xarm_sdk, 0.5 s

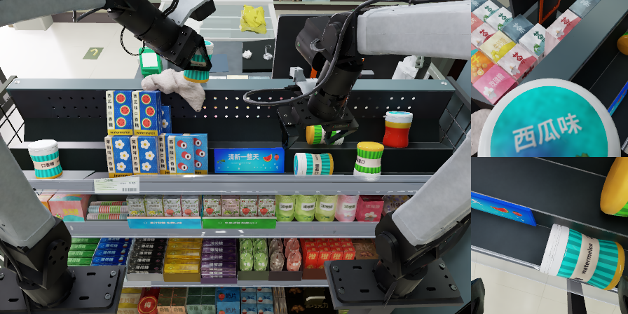R 248 -166 109, 13 14 -98, 25 -96 -10, 94. L 363 50 223, 40 -55 -73, -77 -64 6, 48. Camera -244 -3 551, 71 -3 -70, -3 -100 1
right.set_servo_cartesian([247.8, -166.5, 109.2, -174.1, -8.9, 13.5])
right.set_gripper_position(817)
left.set_servo_cartesian([363.4, 49.7, 223.5, 175.2, -42.8, -47.2])
left.set_gripper_position(414)

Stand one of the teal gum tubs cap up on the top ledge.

right.set_servo_cartesian([241.8, -183.1, 108.5, -178.3, -8.1, 2.5])
left.set_servo_cartesian([383.2, -16.0, 228.9, 178.8, -50.3, -54.4])
left.set_gripper_position(328)
